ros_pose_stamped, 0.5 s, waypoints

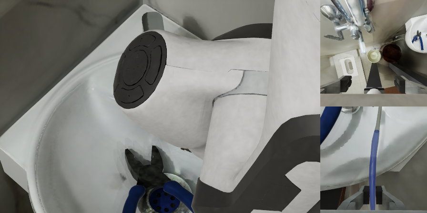R 409 -308 26, -31 -54 -78, 57 -76 31, 10. L 324 254 315, -1 2 -100, -3 -100 -2, 78. Camera 207 70 771, 40 -35 -85, -64 -77 1
right_pose: {position: {x: 0.4088, y: -0.3079, z: 0.0255}, orientation: {x: 0.909, y: 0.251, z: -0.237, w: 0.234}}
right_gripper: {position: 0.0096}
left_pose: {position: {x: 0.3241, y: 0.2539, z: 0.3148}, orientation: {x: -1.000, y: 0.017, z: 0.006, w: 0.009}}
left_gripper: {position: 0.0780}

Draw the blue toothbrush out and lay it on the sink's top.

right_pose: {position: {x: 0.4228, y: -0.3251, z: 0.0520}, orientation: {x: 0.920, y: 0.132, z: -0.102, w: 0.355}}
right_gripper: {position: 0.0000}
